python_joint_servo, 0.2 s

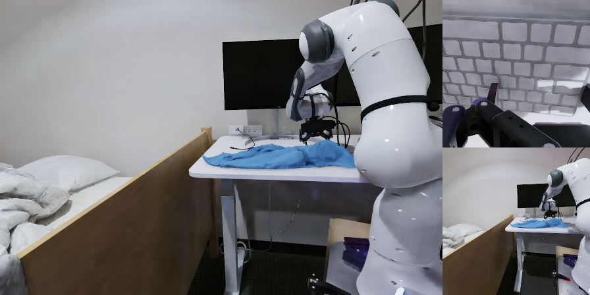R joints -38 27 -31 -109 1 151 14, 660 245 11, 37 -8 -93, -17 97 -15, 88. Camera -525 116 300, 84 48 -24, 49 -87 -5
arm.servo_j([-0.661, 0.468, -0.550, -1.909, 0.024, 2.630, 0.252])
arm.gripper.move(0.088)

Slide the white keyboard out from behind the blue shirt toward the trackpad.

arm.servo_j([-0.681, 0.444, -0.547, -1.945, 0.031, 2.652, 0.223])
